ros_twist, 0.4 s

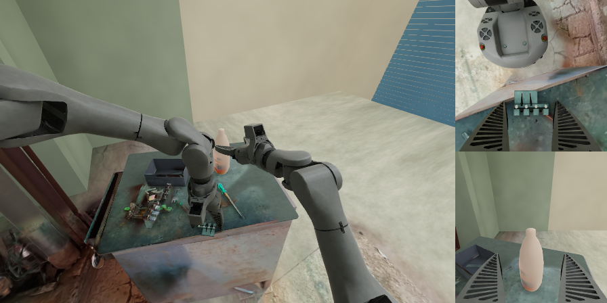R 661 8 220, 83 44 -34, 47 -88 0, 118. L 433 96 13, 0 0 -100, 13 99 0, 92. Base. Camera 54 24 622, 81 0 -59, 0 -100 0

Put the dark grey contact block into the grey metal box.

right_twist: {linear: {x: 0.000, y: 0.000, z: 0.001}, angular: {x: 0.00, y: 0.00, z: 0.00}}
right_gripper: {position: 0.120}
left_twist: {linear: {x: -0.004, y: -0.002, z: 0.000}, angular: {x: 0.00, y: 0.00, z: 0.00}}
left_gripper: {position: 0.092}
cmd_vel: {linear: {x: 0.000, y: 0.000}, angular: {z: 0.000}}
